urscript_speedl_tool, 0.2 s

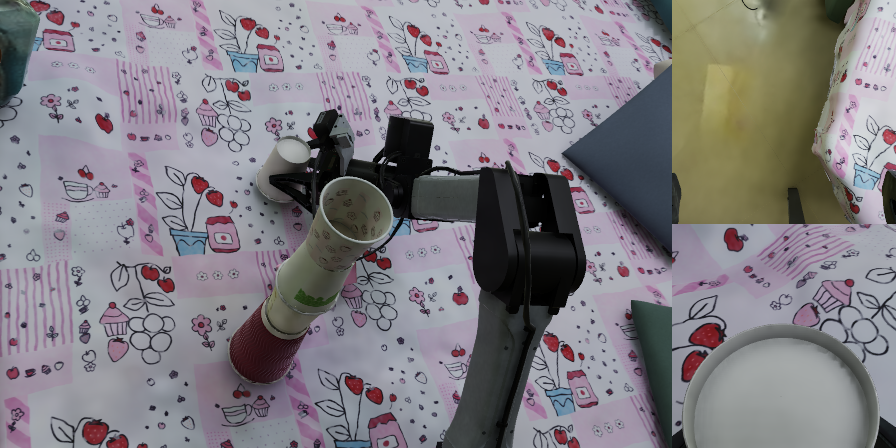R 196 789 636, -89 38 27, 31 4 95, 61. L -169 525 122, -25 89 39, 83 0 56, 98. Camera 846, 27 79 55, 94 -33 0

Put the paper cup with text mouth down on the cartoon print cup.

speedl(in_tool([0.031, 0.001, -0.011, 0.01, 0.01, -0.02]), a=5) # right
rq_move(99) # right
speedl(in_tool([0.000, 0.000, 0.000, 0.00, 0.00, 0.00]), a=5) # left
rq_move(0) # left
